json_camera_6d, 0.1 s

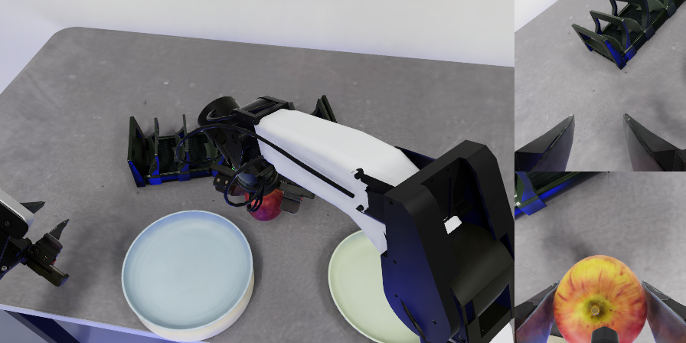R 13 41 681, 12 33 94, 94 26 -21, 64. L -298 65 573, 19 -33 93, 79 62 6, 39. Camera 615, 0 -63 -78
{"right": {"position": [0.013, 0.041, 0.681], "rotation": [0.315, -0.907, 0.280, 0.941, 0.261, -0.215], "gripper": 0.064}, "left": {"position": [-0.298, 0.065, 0.573], "rotation": [0.589, -0.717, -0.374, 0.786, 0.616, 0.058], "gripper": 0.039}}

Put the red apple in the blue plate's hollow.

{"right": {"position": [0.007, 0.024, 0.649], "rotation": [0.320, -0.904, 0.283, 0.941, 0.268, -0.206], "gripper": 0.048}, "left": {"position": [-0.296, 0.062, 0.571], "rotation": [0.589, -0.710, -0.387, 0.783, 0.619, 0.055], "gripper": 0.040}}
